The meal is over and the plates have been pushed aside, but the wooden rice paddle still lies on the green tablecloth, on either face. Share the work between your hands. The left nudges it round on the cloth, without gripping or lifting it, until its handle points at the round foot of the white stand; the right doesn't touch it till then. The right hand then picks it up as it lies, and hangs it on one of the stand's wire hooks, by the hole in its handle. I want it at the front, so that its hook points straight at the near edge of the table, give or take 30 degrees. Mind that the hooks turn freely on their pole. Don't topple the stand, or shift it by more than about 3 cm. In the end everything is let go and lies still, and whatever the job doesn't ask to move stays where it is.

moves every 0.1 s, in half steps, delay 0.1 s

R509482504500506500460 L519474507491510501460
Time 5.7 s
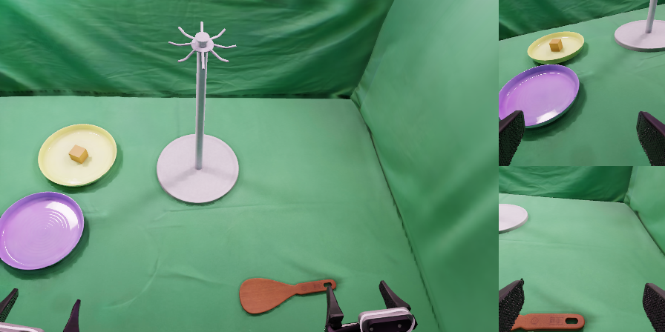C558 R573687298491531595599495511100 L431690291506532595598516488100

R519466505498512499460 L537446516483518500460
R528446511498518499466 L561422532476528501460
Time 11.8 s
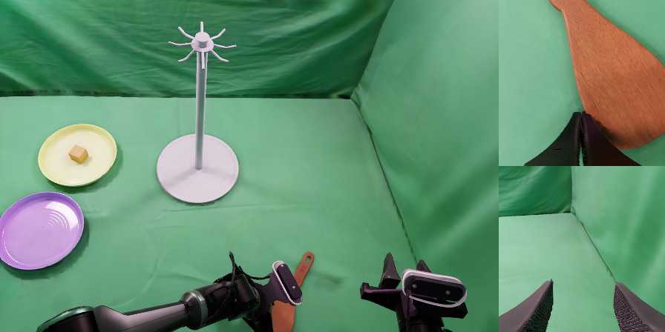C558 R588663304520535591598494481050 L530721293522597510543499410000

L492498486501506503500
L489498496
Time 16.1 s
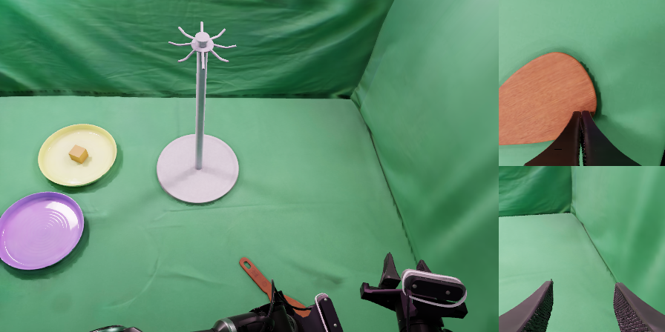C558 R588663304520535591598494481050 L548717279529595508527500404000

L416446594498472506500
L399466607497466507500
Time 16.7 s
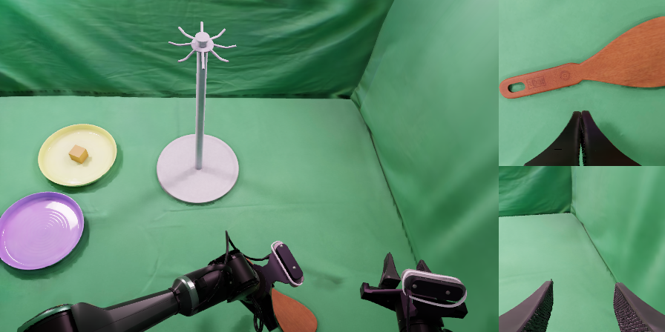C558 R588663304520535591598494481050 L525709301521597511548500412000

L459516534499486502500
L485506518501492498500
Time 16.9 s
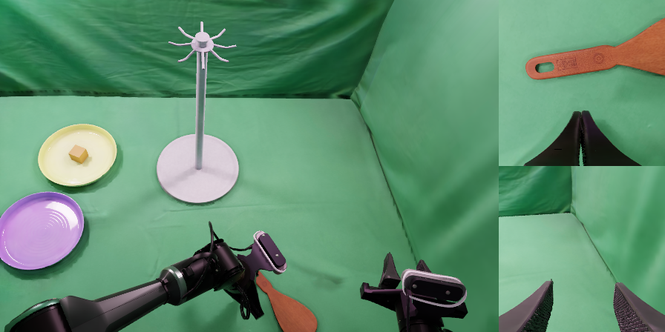C558 R588663304520535591598494481050 L519711304517598511553500415000

L500498511
L503498510
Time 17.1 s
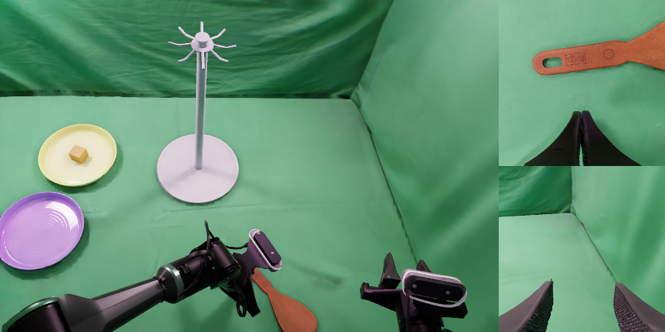C558 R588663304520535591598494481050 L517712305517598511554500416000

L501498509
L501498509
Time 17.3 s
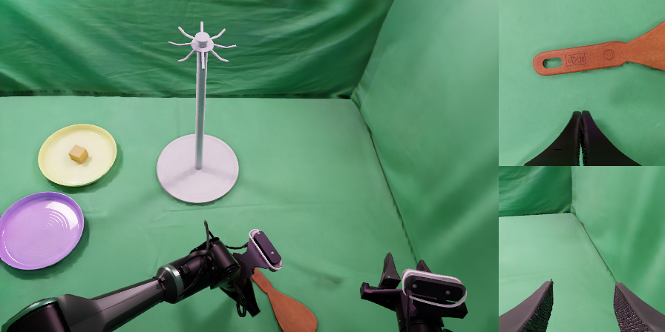C558 R588663304520535591598494481050 L518711305517598511554500416000

L501498509
L502498507
L502498507
L502498507
L502498507
L501498509
L502498507
L500500504
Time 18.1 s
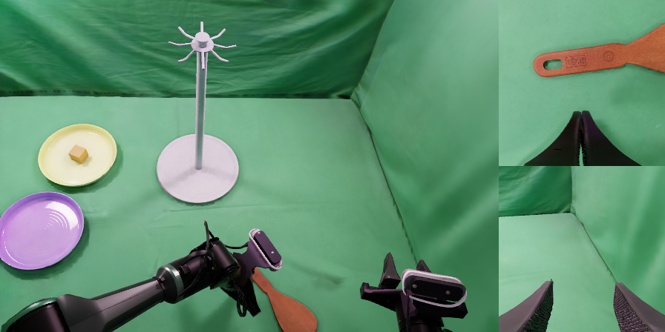C558 R588663304520535591598494481050 L518711305518598512554500416000

L500500504
L500500504
L500500504
L500500504
L500500504
L500500504
L500500504
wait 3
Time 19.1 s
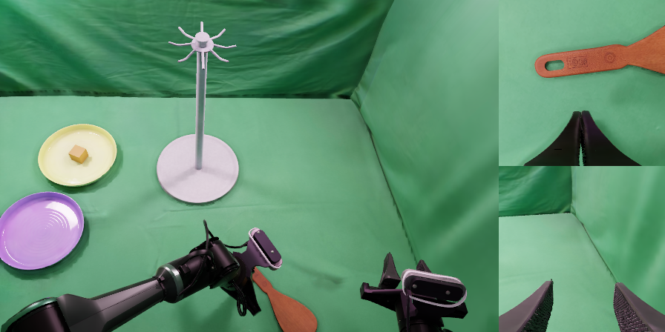C558 R588663304520535591598494481050 L518711306518598512555500417000

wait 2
L500516506
L501534515500498500500
L501548515
